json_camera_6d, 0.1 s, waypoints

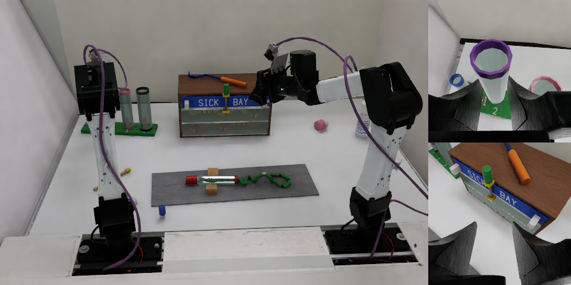R 132 -150 1336, -66 -19 72, 74 -34 58, 52. L -366 -172 1481, -15 -37 92, 99 -8 13, 32. Camera 822, 0 -84 -55
{"right": {"position": [0.132, -0.150, 1.336], "rotation": [-0.133, -0.922, -0.365, 0.737, -0.338, 0.585], "gripper": 0.052}, "left": {"position": [-0.366, -0.172, 1.481], "rotation": [-0.023, -0.925, -0.380, 0.989, -0.076, 0.127], "gripper": 0.032}}

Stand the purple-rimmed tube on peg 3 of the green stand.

{"right": {"position": [0.132, -0.150, 1.336], "rotation": [-0.135, -0.922, -0.362, 0.736, -0.339, 0.587], "gripper": 0.053}, "left": {"position": [-0.367, -0.164, 1.483], "rotation": [-0.026, -0.928, -0.371, 0.989, -0.077, 0.124], "gripper": 0.000}}
